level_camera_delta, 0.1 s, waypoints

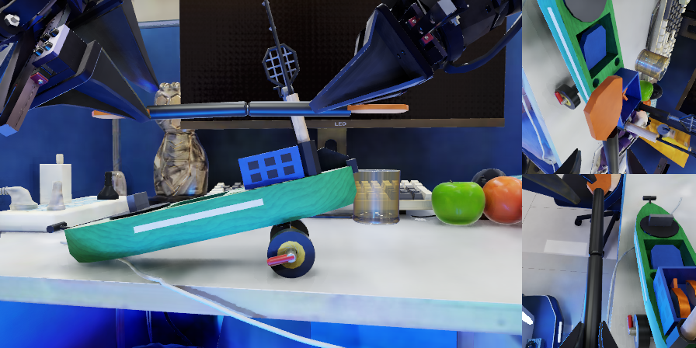R 52 -43 315, -82 57 4, 5 0 100, 11. L -91 -46 301, 46 53 71, 3 -81 59, 28. Camera 111, 0 4 100, 100 0 0

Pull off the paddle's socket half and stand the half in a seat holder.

R500500500500500500489 L509498515503500496499
